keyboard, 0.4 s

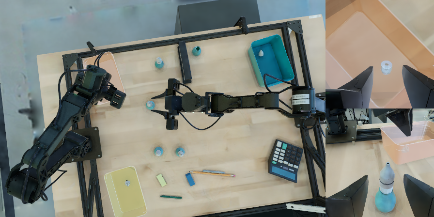R -31 922 74, -92 38 4, 4 0 100, 41. L -215 930 144, 17 91 37, 90 1 -44, 33. Camera 1009, 0 100 6, 100 0 0

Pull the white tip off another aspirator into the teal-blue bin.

R> a14 f1 w1 x35
